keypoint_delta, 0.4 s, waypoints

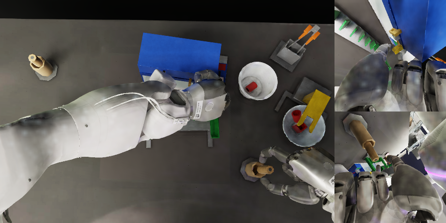R 218 734 -14, -67 74 0, -1 -1 -100, 32, tips -54 -66 200, -50 -105 199, -29 -70 100, -9 -76 95, 9 -85 85. L 98 762 173, 14 84 52, 96 -24 12, 28, tips -46 78 194, -44 115 194, -23 78 97, -4 79 90, 17 85 83. Camera 866, -1 99 16, 100 1 0

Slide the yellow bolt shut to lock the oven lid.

R500500500500500504500500495t500500500i500501500l500500500 L500502500473507497528494504t503507497i503491497m500500500r500500500
